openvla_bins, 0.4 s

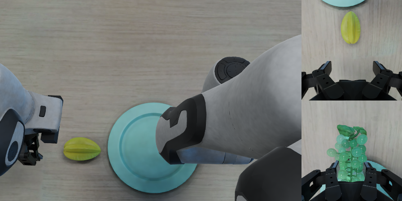R 142 75 882, 1 37 93, -2 93 -37, 44. L -256 87 819, 0 37 93, -4 93 -37, 82. Camera 930, 0 -37 -93

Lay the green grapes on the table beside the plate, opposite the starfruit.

174 145 153 128 128 128 13 128 128 128 128 128 128 246
